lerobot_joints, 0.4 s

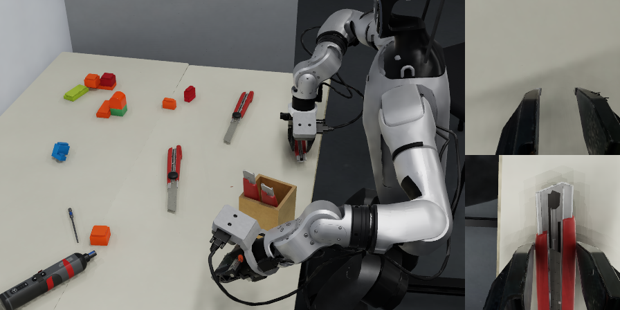R joints -60 -64 75 -43 14 69 48, 182 -129 20, -2 8 -100, 99 17 -1, 26. L joints 14 66 23 -9 -51 42 -27, 259 322 75, 71 -18 -68, -24 -97 1, 23. Camera 87 1010 819, 17 -79 -59, -98 -21 0
{"right_j1.pos": -59.6, "right_j2.pos": -63.9, "right_j3.pos": 75.3, "right_j4.pos": -43.1, "right_j5.pos": 14.3, "right_j6.pos": 69.4, "right_j7.pos": 48.0, "right_grip.pos": 32, "left_j1.pos": 13.9, "left_j2.pos": 65.8, "left_j3.pos": 23.1, "left_j4.pos": -8.8, "left_j5.pos": -50.9, "left_j6.pos": 41.6, "left_j7.pos": -26.5, "left_grip.pos": 29}

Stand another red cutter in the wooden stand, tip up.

{"right_j1.pos": -52.6, "right_j2.pos": -75.5, "right_j3.pos": 55.9, "right_j4.pos": -42.4, "right_j5.pos": 28.2, "right_j6.pos": 53.9, "right_j7.pos": 48.2, "right_grip.pos": 11, "left_j1.pos": 13.9, "left_j2.pos": 65.8, "left_j3.pos": 23.1, "left_j4.pos": -8.8, "left_j5.pos": -50.9, "left_j6.pos": 41.6, "left_j7.pos": -26.5, "left_grip.pos": 30}
